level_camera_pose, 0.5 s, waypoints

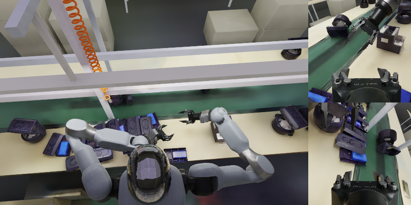R 165 1190 588, -74 61 28, -18 -59 79, 56. L 90 1165 479, 63 56 53, 61 6 -79, 75. Camera 1390, -1 86 51, 100 2 0
R541797397426561528482441579056 L522791370563556553561506421075

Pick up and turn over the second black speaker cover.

R519810391428564526451426546057 L507780376555540573580500440076
